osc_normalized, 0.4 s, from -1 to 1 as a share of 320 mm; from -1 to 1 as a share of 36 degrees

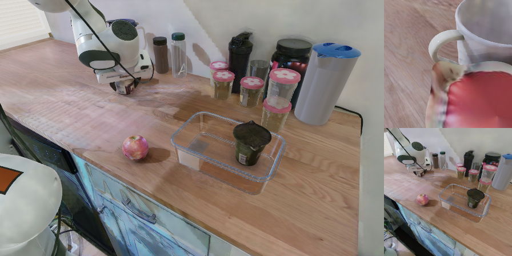R 592 308 30, 34 51 -79, 82 -57 -1, 72. Camera -9 -356 463, 69 39 -61, 49 -87 0

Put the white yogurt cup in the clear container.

[-0.020, -0.032, 0.214, 0.000, 0.000, 0.000, -0.66]
